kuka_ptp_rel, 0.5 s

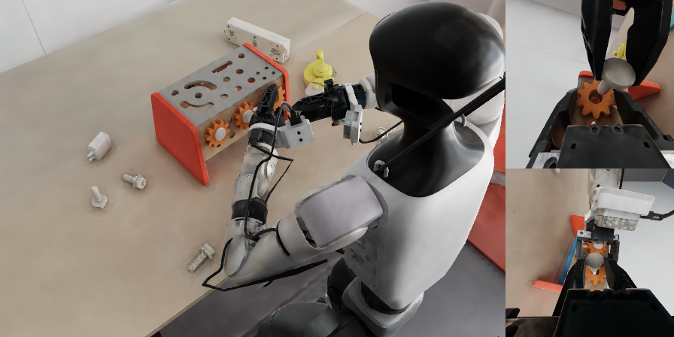R joints -92 -69 120 -10 -18 -13 -42, 286 -26 122, 39 90 -18, 0 19 98, 25. L joints -28 32 -36 -7 40 -7 -2, 341 -14 124, 66 -75 5, -15 -20 -97, 54. Camera -220 415 780, 52 -35 -78, -55 -83 0

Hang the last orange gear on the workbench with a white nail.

R: PTP_REL {A1 -0.63, A2 0.59, A3 -0.14, A4 1.72, A5 0.56, A6 -1.79, A7 0.55}
R: GRIP(9.2)
L: PTP_REL {A1 0.00, A2 0.09, A3 -0.08, A4 -0.12, A5 0.10, A6 0.14, A7 -0.09}
L: GRIP(40.2)
